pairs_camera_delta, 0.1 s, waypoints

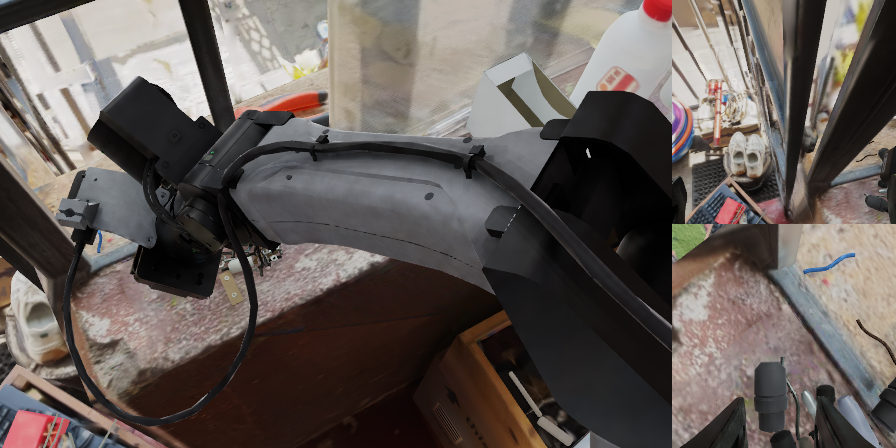R -169 33 606, -49 30 82, 14 -90 41, 35. L -321 -9 355, -21 -47 86, 97 -23 11, 98. Camera 616, 0 -45 -89

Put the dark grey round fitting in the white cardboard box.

R: position x=-5 y=+11 z=+11 rotation rx=+0.3 ry=+0.2 rz=-0.3 grip=+1 | L: position x=+0 y=+0 z=+0 grip=+1
